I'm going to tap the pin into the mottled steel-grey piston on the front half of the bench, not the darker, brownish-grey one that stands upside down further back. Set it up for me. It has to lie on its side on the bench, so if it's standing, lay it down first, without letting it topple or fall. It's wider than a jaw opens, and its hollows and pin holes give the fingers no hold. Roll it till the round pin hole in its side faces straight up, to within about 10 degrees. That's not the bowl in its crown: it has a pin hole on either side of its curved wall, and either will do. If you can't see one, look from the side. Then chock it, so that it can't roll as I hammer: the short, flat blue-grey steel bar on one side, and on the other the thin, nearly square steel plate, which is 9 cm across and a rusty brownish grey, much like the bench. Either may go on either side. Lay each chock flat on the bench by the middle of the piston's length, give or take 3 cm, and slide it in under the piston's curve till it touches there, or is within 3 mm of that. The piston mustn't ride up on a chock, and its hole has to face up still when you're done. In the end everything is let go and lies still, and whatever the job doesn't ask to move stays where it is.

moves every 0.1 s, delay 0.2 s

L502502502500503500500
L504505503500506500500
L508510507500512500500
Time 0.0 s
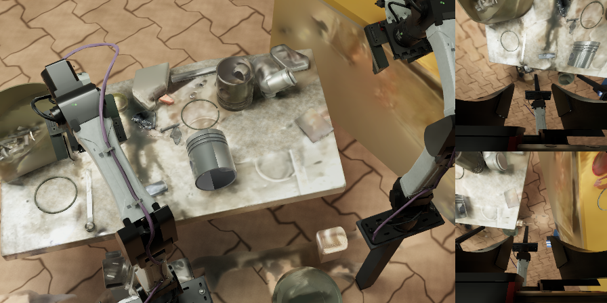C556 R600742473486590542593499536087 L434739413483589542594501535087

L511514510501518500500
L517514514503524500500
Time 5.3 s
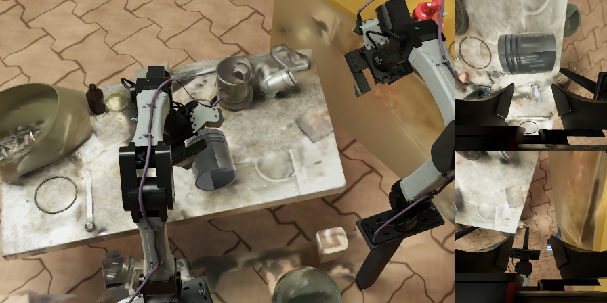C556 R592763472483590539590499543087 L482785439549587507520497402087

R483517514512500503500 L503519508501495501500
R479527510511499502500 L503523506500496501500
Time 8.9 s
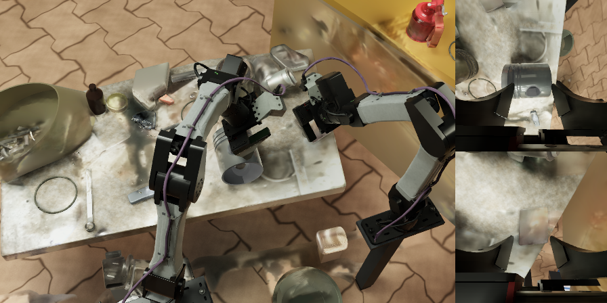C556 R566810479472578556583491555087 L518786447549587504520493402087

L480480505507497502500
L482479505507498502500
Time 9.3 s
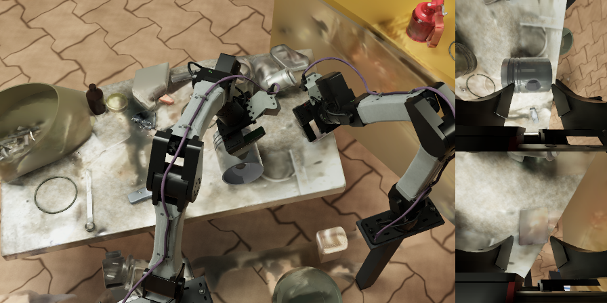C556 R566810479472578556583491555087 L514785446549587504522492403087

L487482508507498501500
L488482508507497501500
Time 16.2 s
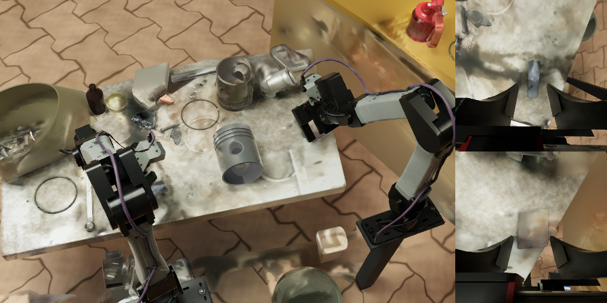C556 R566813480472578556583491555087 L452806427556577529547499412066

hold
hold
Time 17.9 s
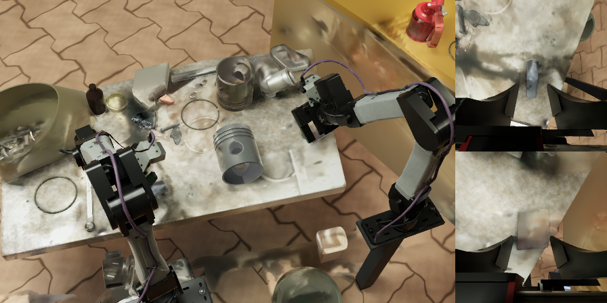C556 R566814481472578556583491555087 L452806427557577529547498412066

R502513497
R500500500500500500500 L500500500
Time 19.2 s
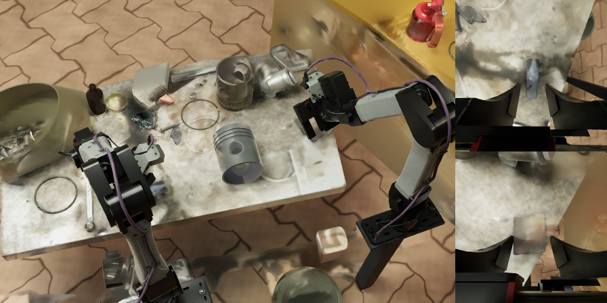C556 R567814484469576557584494554087 L451808426557577527546498411058

R501504499497499504500 L499518497
R501505499497499504500 L500517496
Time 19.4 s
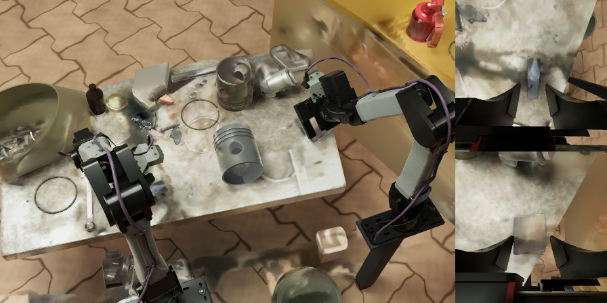C556 R567814484469576557584495554087 L451809427557577528546498411058

R500505499497500503500 L501515495
R499503498499500501473 L501513495499502499489
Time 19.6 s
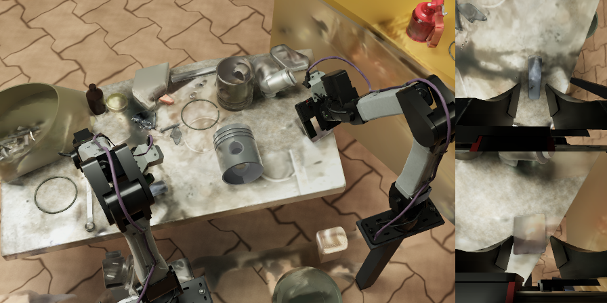C556 R567815484467576555584497555087 L451810427557577528546499411058

R498502498500500500473 L501512494499502499489
R499501498500501500483 L502512494498501499474
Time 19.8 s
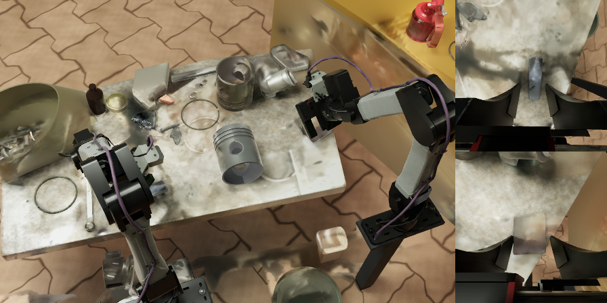C556 R567815484465577554583500555082 L451811427557577528545499411056

R499501498500501500483 L502510495499501499480
R499501498500501500483 L501505497500501500476
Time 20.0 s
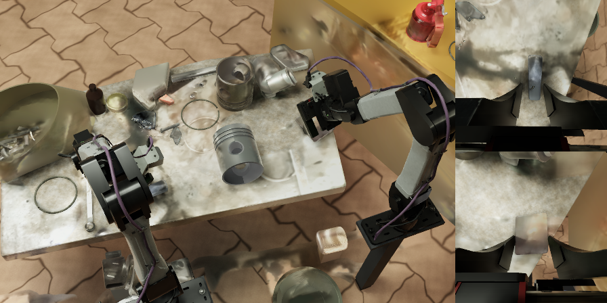C556 R567815484464577553583500555078 L451812427557577528545499411044

R499501498 L500503499500501500486
R499501498 L500503499500501500485
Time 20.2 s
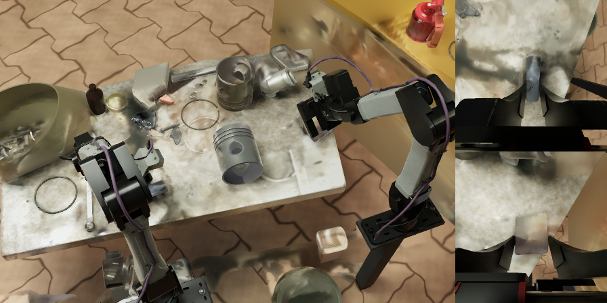C556 R567815484464577553583500555078 L451813426558577527545498411031

R500501498 L500503499500501500485
L500503499
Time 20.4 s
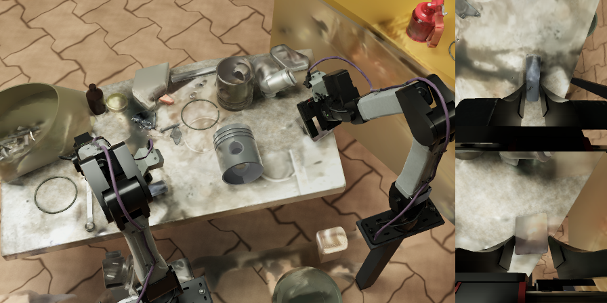C556 R567815484464577553583500555078 L451813426558577527545498411031

L500503499
L500503499
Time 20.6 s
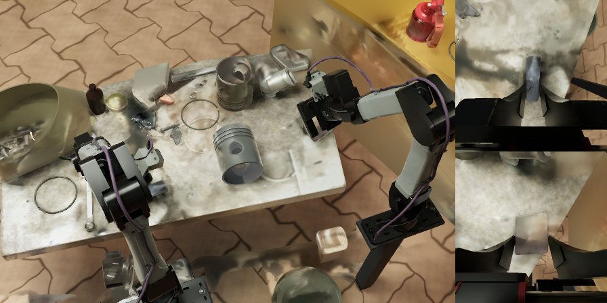C556 R567815484464577553583500555078 L451813426558577527545498411031

L500503499
L500503499
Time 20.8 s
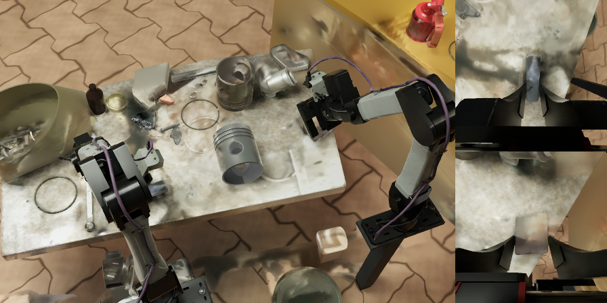C556 R567815484464577553583500555078 L451813426558577527545498410031

R501501499 L500503499
R500501499 L500503500
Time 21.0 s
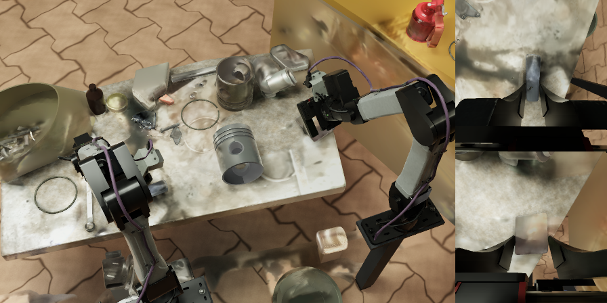C556 R567815484465577554584500555078 L451813426558577527545498410031

R500501498 L500503499
L500503499
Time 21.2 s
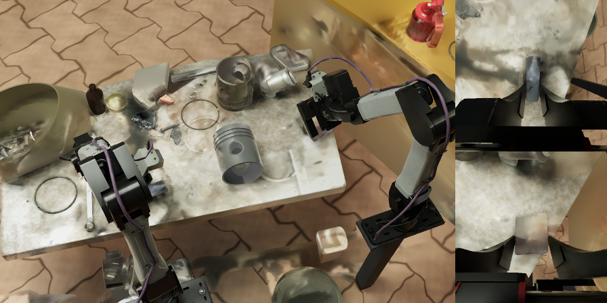C556 R567815484465576554584500554078 L451813426558577527544498410031

R499498498500497500490 L501500500
R499494497499495500490 L502496500499502501490
R495488493499489499490 L508489504499504501490
R492481490500483499490 L515483508499507501490
R487480484499478499490 L526482516499509501490
R481478483500475500490 L537480523499509500490
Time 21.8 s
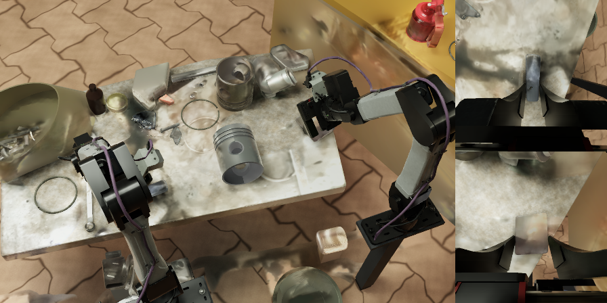C556 R567815483465577553583500556078 L451813426558577527544498410031

R477477486502476502490 L538480524500507499490
R472476487503475503490 L537481525499504499490
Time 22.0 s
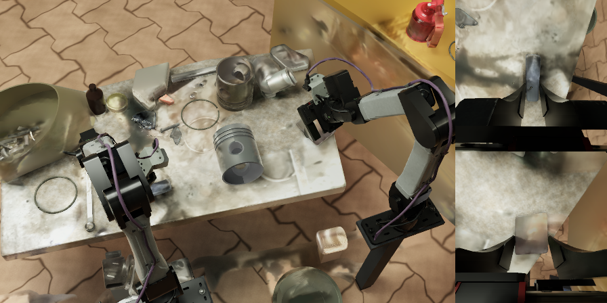C556 R567815480463579548579500561078 L455812428558578523538499407031

R470476487504475504490 L536483528500503499490
R468475488504475505490 L537483532501503499490
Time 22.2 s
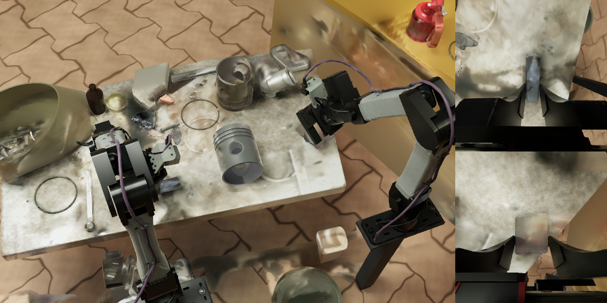C556 R565815477460581543573500568078 L461812430560578518532498405031

R465474485504473505490 L538487533502503499490
R462473482504470506490 L538490532502504499490
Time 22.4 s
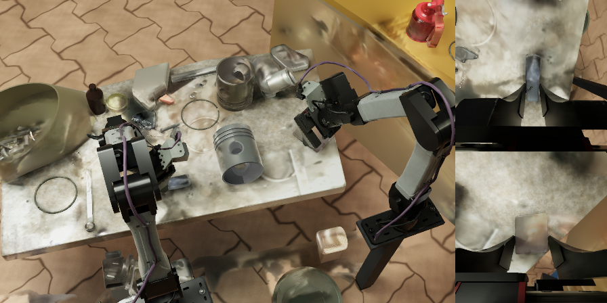C556 R563815474457581539567500574078 L467812433560578515528497404031

R459473480504468506490 L529491526502502499490
R459472480504467507490 L522492521502501499490
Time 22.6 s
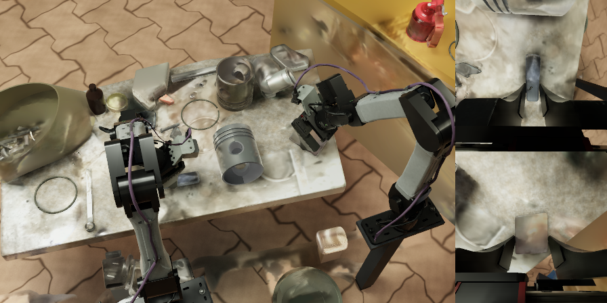C556 R560815471454582534560501580078 L472813436561578512524497403031

R458472480504467507490 L513492514
R459472481505467507490 L510492512
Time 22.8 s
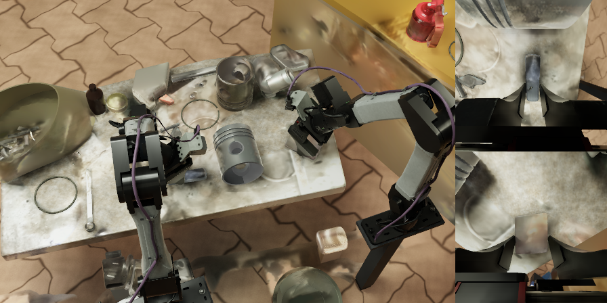C556 R556815466450582526549502587078 L476813439561579511521497402031

R467475489505475507490 L509492511
R469478490503476507490 L509492511
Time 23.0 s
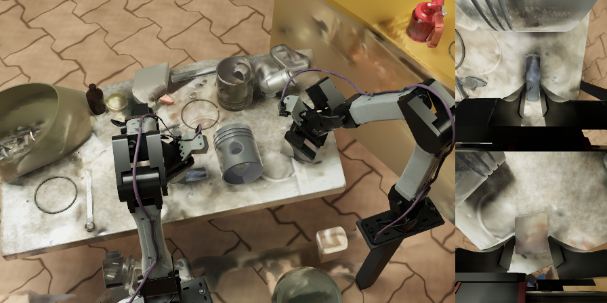C556 R552814462446582519537502593078 L477813439561579511521497402031

R471481490502477506490 L509492511
R470482490502477506490 L509492511
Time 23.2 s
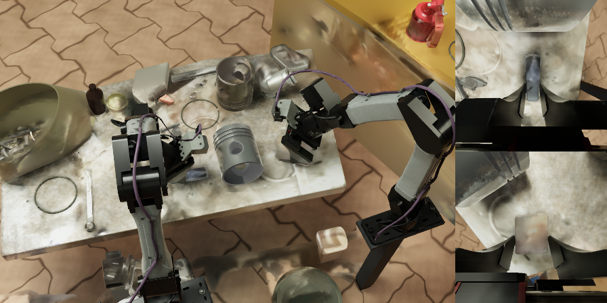C556 R549813459444582515528502596078 L477813439561579511521497402031

R470484490502478507490 L508492510
R473486493502480507490 L505492507
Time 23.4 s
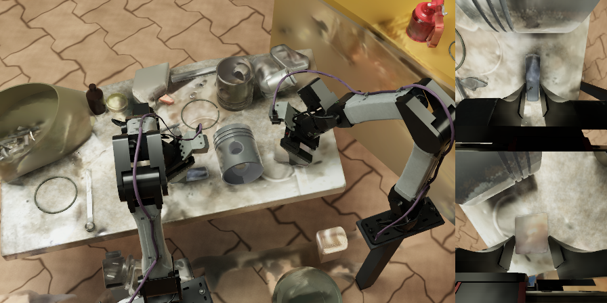C556 R546813457443582509519502598078 L477813440561578511521497402031

R475487496502482507490 L501492505
R475486497502483507490 L499493504
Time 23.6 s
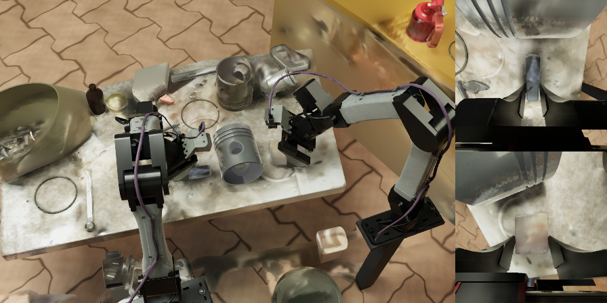C556 R544813456443582506513502599078 L479813441561578511521497402031

R476484498502484507490 L499493503
R476485499501484507490 L499495501
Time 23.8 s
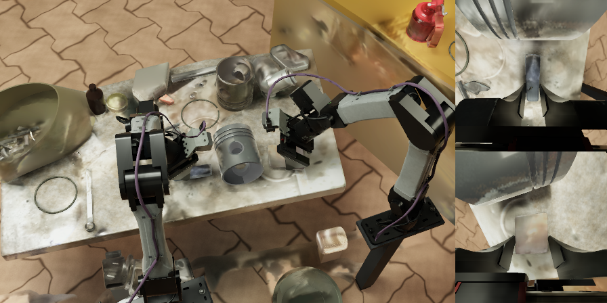C556 R543814454443582501506503600078 L479812441561578511521497402031

R476486499501485507490 L499496499
R478487499501486507490 L500496499
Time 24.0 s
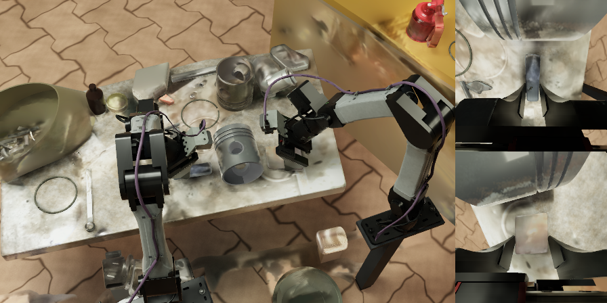C556 R542814454443582499502503600078 L479812442561578512522498402031

R481485498501488507490 L501496499
R482483499501490508490 L501496499
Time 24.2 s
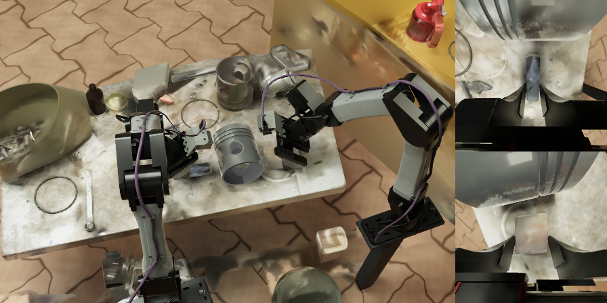C556 R540815454443582497498503600078 L479812442561578512522498402031

R483483500500491507490 L501496499
R483483500500492507490 L501496499
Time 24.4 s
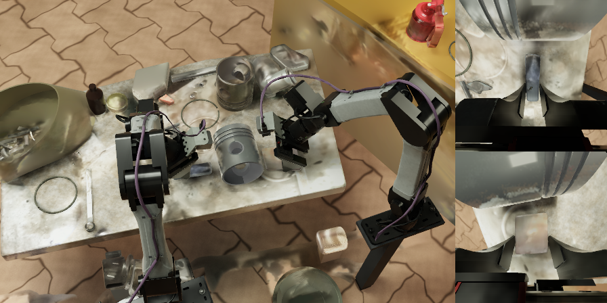C556 R540815454443582496496502600078 L479812442561578512522498402031

R483483500500492507490 L501497499
R486485500500494507490 L501497499
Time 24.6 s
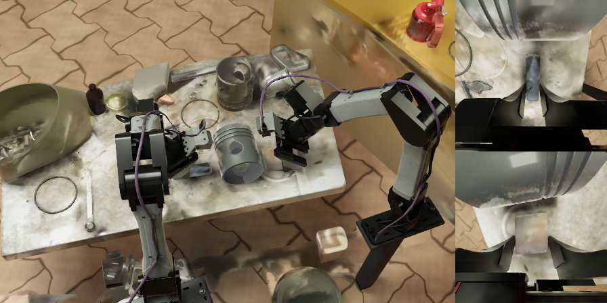C556 R540815454443582495495502600078 L479812442561578512522498402031

R491490498500495505490 L500497500
R496495497499497502490 L500497500
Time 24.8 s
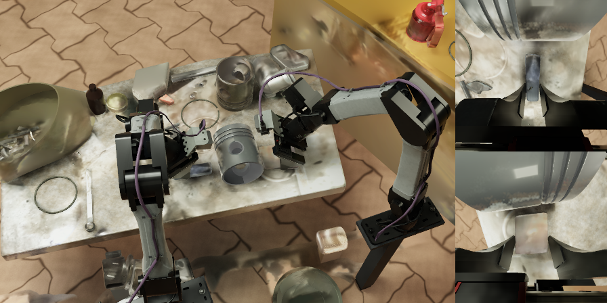C556 R538814454441581494493502600078 L479812442561578511521497402031

R498497498 L500497500
R499498500 L500497501
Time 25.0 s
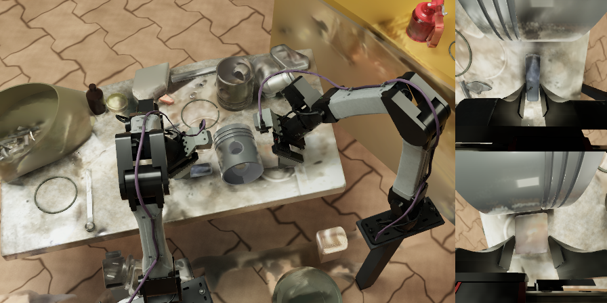C556 R536812454439579492489502599078 L479812442562578511521497402031

L499498501
hold
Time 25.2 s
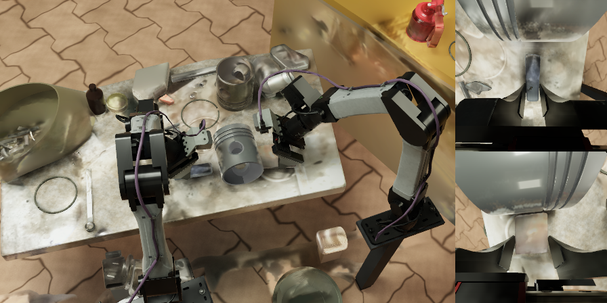C556 R536811453439579491488502599078 L480812442562578511521497402031

hold
hold
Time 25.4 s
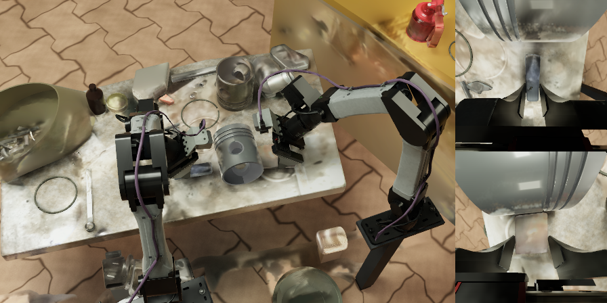C556 R536811453439578491488502599078 L480811442562578511521497402031

hold
R499502501 L501501501
R498504501501501500490 L502502501
R496508501 L505504502
R495513501501502501490 L508506502501500500490
R492515502 L511507503
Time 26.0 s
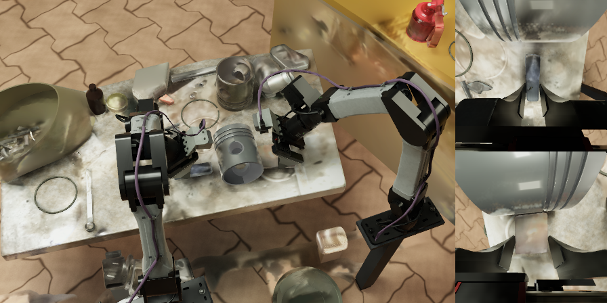C556 R535811453439578491488502599078 L480811442562578511521497402031

R491515501501503500490 L513508504
R490512499501503500490 L517509502501500499490
